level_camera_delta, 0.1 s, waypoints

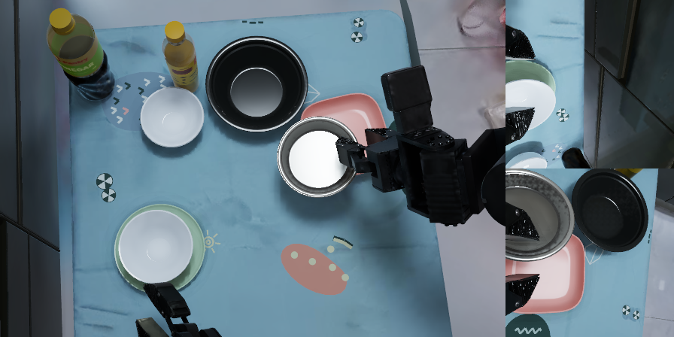R 150 1046 314, -29 84 45, 93 14 33, 8. L -142 1054 82, -52 63 58, 23 -55 80, 19. Camera 1158, 0 97 25, 100 0 0

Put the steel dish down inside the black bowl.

R472493535502502497492 L500501500500500500501
